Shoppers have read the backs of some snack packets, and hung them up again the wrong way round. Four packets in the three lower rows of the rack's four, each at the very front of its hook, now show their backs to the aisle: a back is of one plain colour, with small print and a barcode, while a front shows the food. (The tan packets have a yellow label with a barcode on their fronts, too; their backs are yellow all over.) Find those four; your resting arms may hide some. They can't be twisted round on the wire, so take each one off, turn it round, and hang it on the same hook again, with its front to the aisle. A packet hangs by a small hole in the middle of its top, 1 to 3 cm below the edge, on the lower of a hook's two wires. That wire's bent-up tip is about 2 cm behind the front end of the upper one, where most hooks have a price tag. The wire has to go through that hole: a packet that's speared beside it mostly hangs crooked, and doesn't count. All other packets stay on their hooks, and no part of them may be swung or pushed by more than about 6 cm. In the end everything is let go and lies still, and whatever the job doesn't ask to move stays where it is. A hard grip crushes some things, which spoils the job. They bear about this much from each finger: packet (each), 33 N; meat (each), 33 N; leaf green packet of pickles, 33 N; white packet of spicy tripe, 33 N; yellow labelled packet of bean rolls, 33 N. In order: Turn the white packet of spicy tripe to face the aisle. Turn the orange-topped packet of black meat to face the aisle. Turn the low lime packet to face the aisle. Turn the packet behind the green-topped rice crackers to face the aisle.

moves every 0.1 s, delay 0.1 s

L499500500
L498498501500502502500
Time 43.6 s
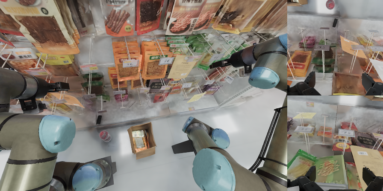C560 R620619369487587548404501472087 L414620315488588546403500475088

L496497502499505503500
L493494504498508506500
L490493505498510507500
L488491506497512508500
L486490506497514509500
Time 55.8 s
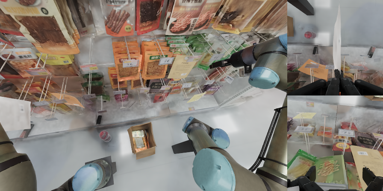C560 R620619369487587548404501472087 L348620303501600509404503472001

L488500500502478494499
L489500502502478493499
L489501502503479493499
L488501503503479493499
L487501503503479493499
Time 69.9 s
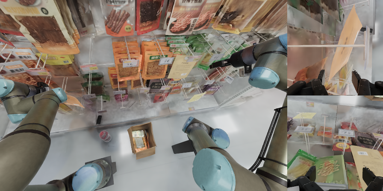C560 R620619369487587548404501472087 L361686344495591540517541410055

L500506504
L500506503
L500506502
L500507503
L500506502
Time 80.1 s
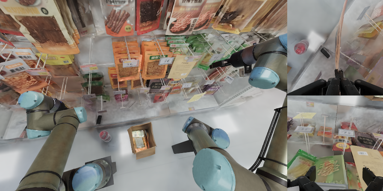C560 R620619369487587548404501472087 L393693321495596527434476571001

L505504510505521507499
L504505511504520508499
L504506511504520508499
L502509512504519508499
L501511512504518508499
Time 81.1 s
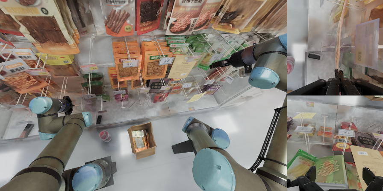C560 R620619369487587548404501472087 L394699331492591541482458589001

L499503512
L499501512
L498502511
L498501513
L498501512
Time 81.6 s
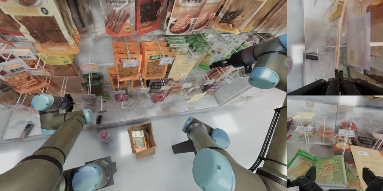C560 R620619369487587548404501472087 L394699336493591541483458589001

L498498511
L498497509
L498496509
L498492504498500500499
L498487500497500500499
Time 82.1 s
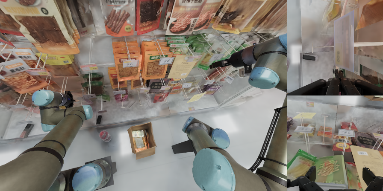C560 R620619369487587548404501472087 L393698340493591541483459590001

L498482498496500500499
L497482497496500499499
L497481497495500499499
L497481497496500499499
L499488498
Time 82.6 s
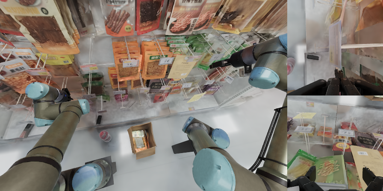C560 R620619369487587548404501472087 L392689339494594534483465592001

L499496499
hold
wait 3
L500500502
L500501505
L500501506
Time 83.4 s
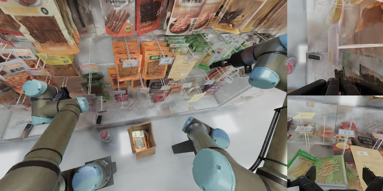C560 R620619369487587548404501472087 L391688339494594534483465592001

L500501506
L500500506
L500499506
L500499505
L500499504
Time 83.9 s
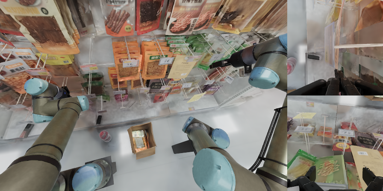C560 R620619369487587548404501472087 L391689341494594533483466592001

L500500505
L500499504
L499500504
L499500503
L499501504
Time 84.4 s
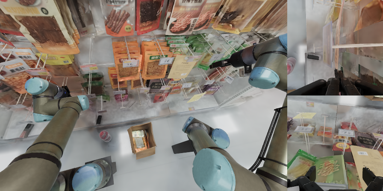C560 R620619369487587548404501472087 L391690342494594534483466592001

L500500503
L500501503
L500501503
L500501503
L500501503
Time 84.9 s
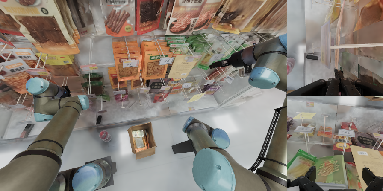C560 R620619369487587548404501472087 L391690343494594534483466592001

L500501503
L500502503
L500501502
hold
hold
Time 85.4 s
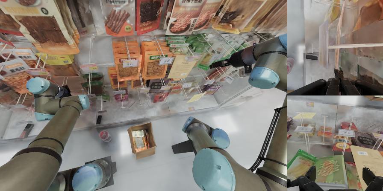C560 R620619369487587548404501472087 L391691344494594534483465592001

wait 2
L499503504502500501499
L499506508505500501499
L498508510508500501499
L499507509508500501499
L499504505505500501514
L500502501502500500509
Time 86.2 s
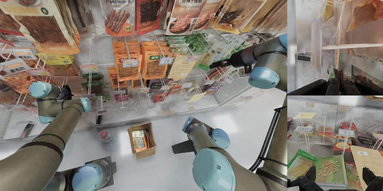C560 R620619369487587548404501472087 L390693348492590543484456588002

L500501499500500500508
hold
L500501500500500500505
L500501500500500500505
L500501500500500500505
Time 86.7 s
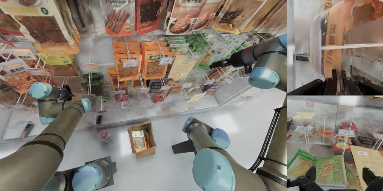C560 R620619369487587548404501472087 L390693348492590543484456588015

L500500500
L500495498500500500511
L501490496500500500511
L502477489500500500526
L503468484501500500516
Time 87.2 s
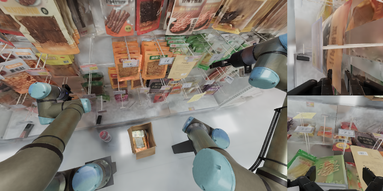C560 R620619369487587548404501472087 L390690346492590543484456589027

L503461481502500500527
L503461480502500500514
L504460472501500500511
L506457465
L504471475
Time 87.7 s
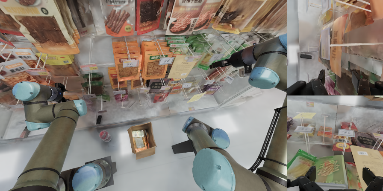C560 R620619369487587548404501472087 L392672335492589545484455588054

L502488489
hold
hold
hold
hold
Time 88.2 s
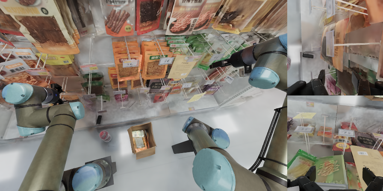C560 R620619369487587548404501472087 L393669332492589545484455588054

R503503501
R510510504499498497500
R520521507499495494500
R531532509498491491500
R539542509497489490500
R546550508496488489500
R549556505495486488500
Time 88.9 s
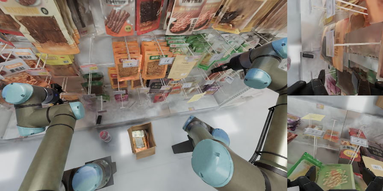C560 R634633373493589544409512460087 L393669332492589545484455588054

R551560500494485487500
R550561495494484488500
R547561491494484489500
R543559487493484490500
R537555485493484491500
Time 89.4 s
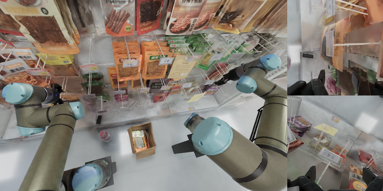C560 R656660372500594535426523437087 L393669332492589545484455588054

R531548483494486492500
R525540484495488494500
R518530487496491496500
R511519492497495498500
R504508496
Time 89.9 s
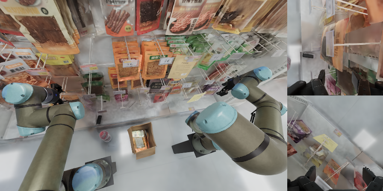C560 R666677365503596528440524424087 L393669332492589545484455588054

R501503498
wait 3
R501502501500499500500
R505508505500497499500
R509517510500495498500
R513527515499493496500
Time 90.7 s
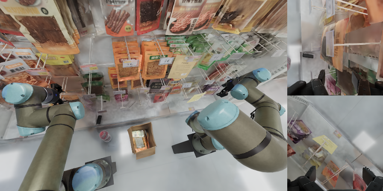C560 R668680367503596528443525422087 L393669332492589545484455588054

R515535517499490495500
R516543519499488495500
R515549519499487495500
R513555519498486494500
R509558517498485493500
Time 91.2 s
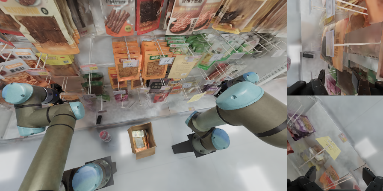C560 R675700375507596528460528413087 L393669332492589545484455588054

R505559514498484493500
R500558510498485493500
R497556506498485493500
R494552503498486494500
R492547501498487494500
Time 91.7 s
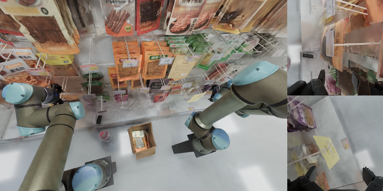C560 R676725380511596527485529405087 L393669332492589545484455588054

R491540499498489495500
R491533497499491496500
R493523497499493497500
R495515498500496498500
R497506499
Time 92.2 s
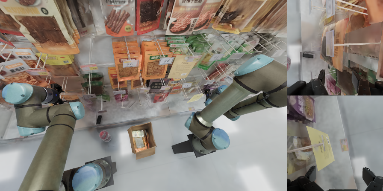C560 R672739379514595527500528404087 L393669332492589545484455588054

R499502499
hold
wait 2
R499503507501498500500
R497512522504495498500
R492523539508491496500
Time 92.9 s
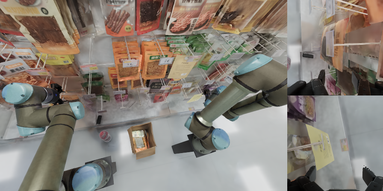C560 R672740381513595529502529404087 L393669332492589545484455588054

R486532547510489496500
R482532543510489496500
R485524529507492497500
R491512513503496499500
R497503503
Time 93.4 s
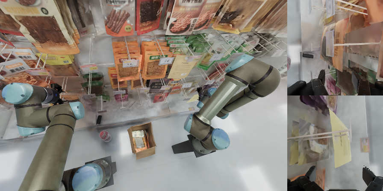C560 R666752397513589543517541410087 L393669332492589545484455588054

hold
hold
hold
R504515511
R509544528498500499500
R509558534
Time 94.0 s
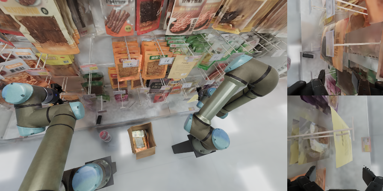C560 R667757401513590543517540410087 L393669332492589545484455588054

R504540521
R500514506
hold
hold
hold
R500501500500500500481
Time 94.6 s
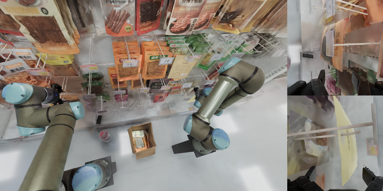C560 R668767406514590541517539409087 L393669332492589545484455588054

R500502500500500500481
R500502500500500500465
R500501500500500500479
R500501500500500500471
R500501501500500500484
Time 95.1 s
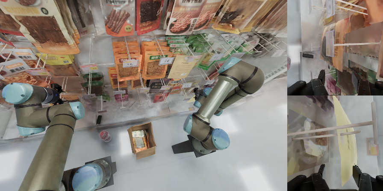C560 R668767406514590541517539409052 L393669332492589545484455588054

R500501501500500500474
R500501501500500500486
R500502500500500500479
R500502500500500500490
R500501500500500500485
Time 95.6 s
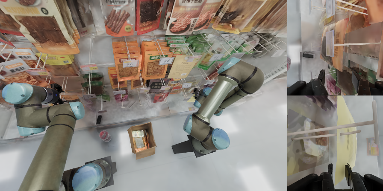C560 R668768406514590541517539409019 L393669332492589545484455588054

R500500500500500500492
R499500500500500500488
R499500500500500500493
R499500500500500500488
R499500500500500500493
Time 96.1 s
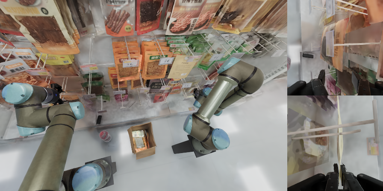C560 R668768407514590541517539409005 L393669332492589545484455588054

R499500500500500500494
hold
hold
hold
R501499494498500500498
R502498488497500500498
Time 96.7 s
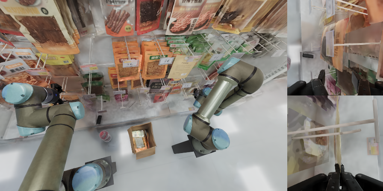C560 R668768406514590541517538409002 L393669332492589545484455588054

R503497484496500499498
R504497484496500499498
R503498490
R503496490
R502495489498500500498
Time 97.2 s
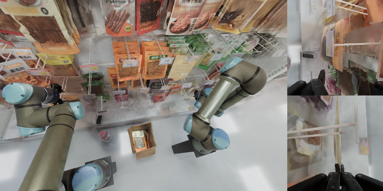C560 R669767400514592536517534407002 L393669332492589545484455588054

R502495489
R503497489498500499498
R503499487
R503499489
R503498489499500500498
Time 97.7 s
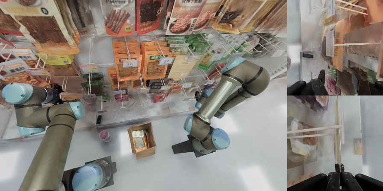C560 R670766394515593534518531407002 L393669332492589545484455588054

R502498488
R502498490
R503498490
R503498489499501500498
R503498489
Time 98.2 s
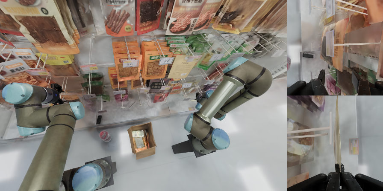C560 R671766389515593533517530406001 L393669332492589545484455588054

R503497490499503501498
R504496489500505501498
R503496491500504501498
R503493492499507501498
R504491490499509503498
